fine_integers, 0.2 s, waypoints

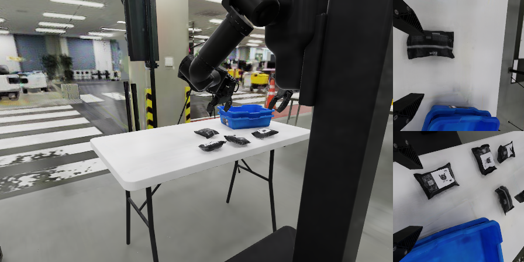R 344 -350 123, 21 48 -85, 89 -45 -4, 103. L 488 -49 119, 49 -15 -86, -5 -99 14, 103. Camera -535 808 403, 79 -55 -27, -57 -82 0
34377,-34988,12290,-23493,-14345,-6335,10340,48849,-4906,11909,28907,-174,7578,10303

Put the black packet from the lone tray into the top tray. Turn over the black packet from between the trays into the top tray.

32788,-31317,9789,-21427,-17991,-4964,10340,47799,-2058,9776,29936,-101,7226,10308
